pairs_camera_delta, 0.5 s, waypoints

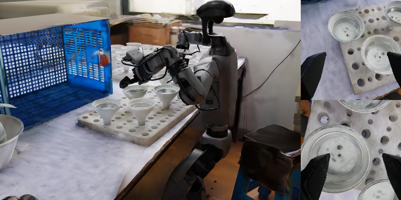R 123 -134 1507, -21 98 2, -96 -21 17, 66. L -69 -61 1125, -50 34 80, 75 -29 60, 82. Camera 590, 0 -93 -36

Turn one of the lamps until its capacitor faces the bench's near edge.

R: position x=+25 y=+11 z=+17 rotation rx=+20.8 ry=-10.7 rz=-15.2 grip=-1
